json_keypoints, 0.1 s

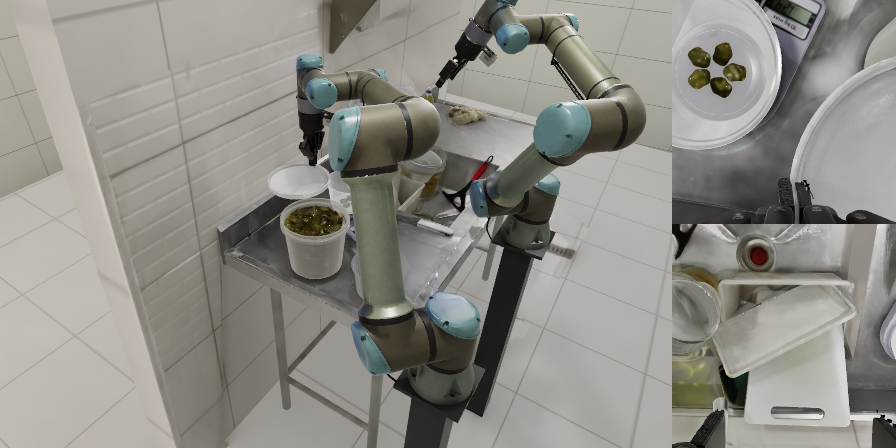R 371 -396 418, 47 -2 -88, 1 100 -2, 88. L 616 -15 228, 0 1 -100, -17 99 1, 4. Camera -193 1052 951, 45 -67 -58, -83 -56 0
{"right": {"points": [314.6, -393.6, 524.1, 370.8, -449.6, 419.2, 371.8, -342.1, 417.5]}, "left": {"points": [616.4, -15.5, 348.5, 614.3, -3.1, 228.5, 618.2, -26.5, 228.4]}}

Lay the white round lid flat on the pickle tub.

{"right": {"points": [314.6, -393.6, 524.1, 370.8, -449.7, 419.2, 371.8, -342.1, 417.5]}, "left": {"points": [555.9, 26.6, 342.6, 554.5, 37.3, 222.7, 557.9, 17.2, 222.6]}}
